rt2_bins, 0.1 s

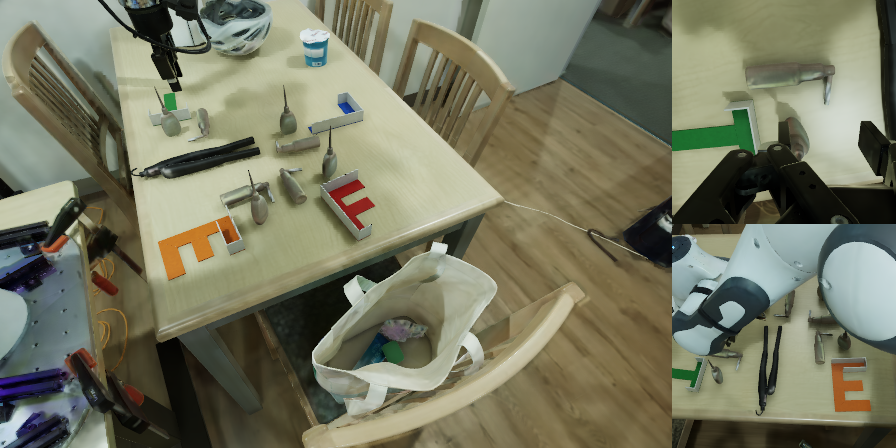R 418 421 155, 4 3 -100, -29 -96 -4, 54. Camera 353 -426 584, 31 54 -78, 87 -50 0

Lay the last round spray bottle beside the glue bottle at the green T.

0 128 128 132 129 128 128 1
